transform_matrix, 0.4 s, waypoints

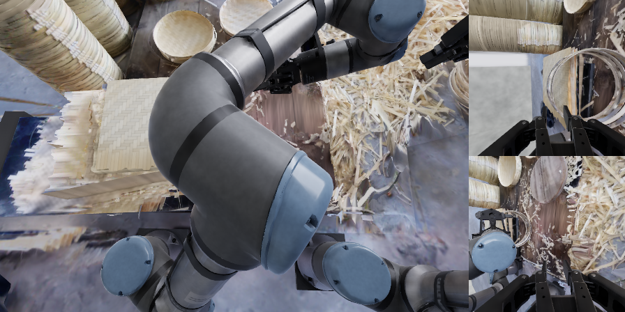R 462 -429 418, -8 60 -80, 10 -79 -60, 31. L 439 -27 358, -9 94 -33, 3 -32 -95, 32. Camera 68 6 821, 34 3 -94, 3 -100 -2
right matrix: 0.992 0.098 -0.078 0.462 0.125 -0.792 0.597 -0.429 -0.003 -0.602 -0.798 0.418; gripper: 0.031
left matrix: 0.996 0.027 -0.087 0.439 0.091 -0.325 0.941 -0.027 -0.002 -0.945 -0.326 0.358; gripper: 0.032

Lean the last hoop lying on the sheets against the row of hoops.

right matrix: 0.992 0.100 -0.077 0.462 0.126 -0.792 0.597 -0.429 -0.001 -0.602 -0.799 0.418; gripper: 0.032
left matrix: 0.996 0.027 -0.087 0.439 0.091 -0.323 0.942 -0.025 -0.003 -0.946 -0.324 0.357
